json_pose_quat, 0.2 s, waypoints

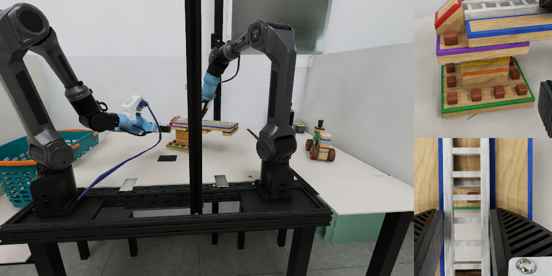R 328 -87 141, 18 33 -93, 86 -51 -1, 31. L 273 64 119, 73 -63 -28, -65 -76 0, 95. Camera -494 -54 318, 95 -8 -31, -9 -100 0
{"right": {"position": [0.328, -0.087, 0.141], "rotation": [0.101, -0.854, -0.483, -0.165], "gripper": 0.031}, "left": {"position": [0.273, 0.064, 0.119], "rotation": [0.209, 0.751, -0.279, 0.561], "gripper": 0.095}}

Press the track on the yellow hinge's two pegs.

{"right": {"position": [0.332, -0.082, 0.146], "rotation": [0.101, -0.851, -0.485, -0.173], "gripper": 0.000}, "left": {"gripper": 0.096}}
